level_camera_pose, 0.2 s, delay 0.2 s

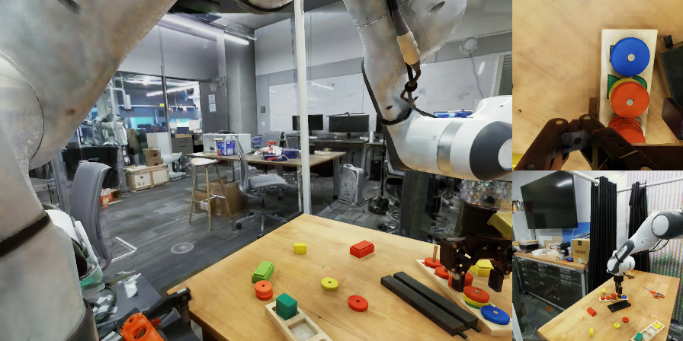R 408 324 430, 0 100 0, -100 0 2, 62. Camera 366, -1 20 98, 100 3 0
R602581358500600500400500502062

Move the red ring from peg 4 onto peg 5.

R602575369499600500400499502062
